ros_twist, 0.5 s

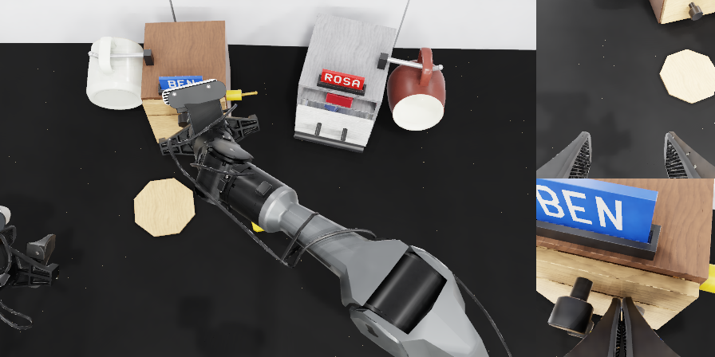R 461 79 114, 73 20 -66, 27 -96 0, 0. L 248 292 184, 64 -13 -76, -22 -98 -1, 49. Camera 22 -14 884, 40 -1 -92, -2 -100 0

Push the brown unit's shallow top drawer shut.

right_twist: {linear: {x: -0.031, y: 0.006, z: -0.005}, angular: {x: 0.00, y: 0.04, z: 0.02}}
right_gripper: {position: 0.000}
left_twist: {linear: {x: 0.000, y: 0.000, z: 0.000}, angular: {x: 0.00, y: 0.00, z: 0.00}}
left_gripper: {position: 0.048}
